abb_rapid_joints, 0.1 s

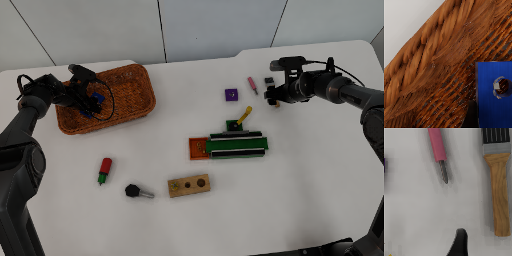R joints -5 129 -75 1 24 2, 458 -296 65, 32 2 -95, -3 -100 -3, 68. L joints -3 147 -108 -15 43 48, 541 290 25, 28 -20 -94, -59 -81 0, 40. Camera 76 34 846, 38 -6 -92, -14 -99 0
T_ROB_R: MoveAbsJ [-5.0,128.5,-74.8,0.7,24.1,2.0], vmax, fine, tool0;
T_ROB_R: g_MoveTo 67.8;
T_ROB_L: MoveAbsJ [-3.4,146.7,-107.7,-15.3,42.9,47.8], vmax, fine, tool0;
T_ROB_L: g_MoveTo 40.2;

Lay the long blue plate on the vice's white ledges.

T_ROB_R: MoveAbsJ [-3.1,126.6,-75.3,16.1,29.7,8.6], vmax, fine, tool0;
T_ROB_R: g_MoveTo 99.1;
T_ROB_L: MoveAbsJ [-3.8,143.1,-107.4,-15.1,46.3,46.4], vmax, fine, tool0;
T_ROB_L: g_MoveTo 0.0;
